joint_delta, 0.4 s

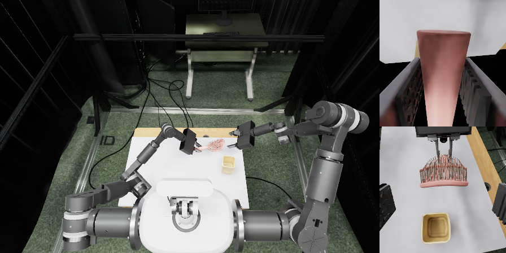R joints 36 77 -73 -103 -124 29 -131, 480 -219 327, 12 70 -70, 98 -18 0, 79. L joints -120 -104 131 -84 -42 85 -133, 514 -48 162, -8 -68 -73, 99 -15 3, 27. Camera -169 -39 1387, 57 4 -82, 3 -100 -3

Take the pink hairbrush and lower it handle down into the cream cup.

R498500501500500499500501 L487517524504472480485473
